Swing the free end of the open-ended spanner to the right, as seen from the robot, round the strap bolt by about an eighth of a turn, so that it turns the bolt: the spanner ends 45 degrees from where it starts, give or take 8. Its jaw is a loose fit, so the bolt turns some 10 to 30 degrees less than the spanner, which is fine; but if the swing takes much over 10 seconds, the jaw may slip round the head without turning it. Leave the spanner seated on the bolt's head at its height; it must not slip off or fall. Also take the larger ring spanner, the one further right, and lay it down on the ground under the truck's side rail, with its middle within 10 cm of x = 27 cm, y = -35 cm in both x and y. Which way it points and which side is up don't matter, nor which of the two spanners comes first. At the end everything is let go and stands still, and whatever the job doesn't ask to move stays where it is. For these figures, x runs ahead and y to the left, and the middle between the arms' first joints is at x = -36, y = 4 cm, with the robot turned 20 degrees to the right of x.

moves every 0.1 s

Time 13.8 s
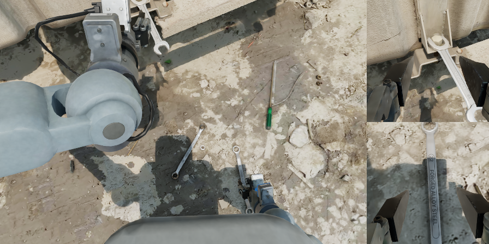C569 R560782295494581559599499513054e609675185 L470617355496542591600500504049e391563255

R498509497
R498508498499500500500
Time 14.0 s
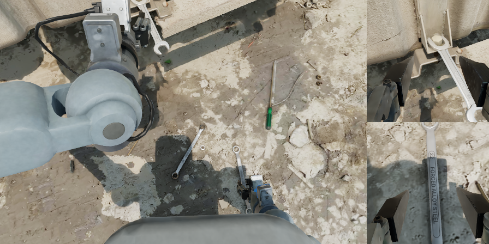C569 R559783295494581558599498513054e608675185 L470617355496542591600500504049e391563255

R498508498
R498508498
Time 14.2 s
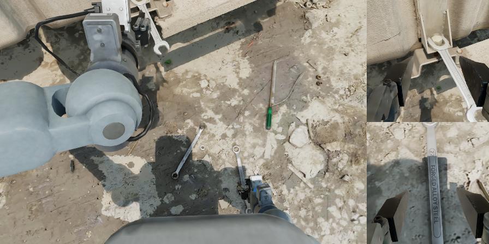C569 R559784295494581558599499513054e608676186 L470617355496542591600500504049e391563255

R498506498499500500500
R499503499
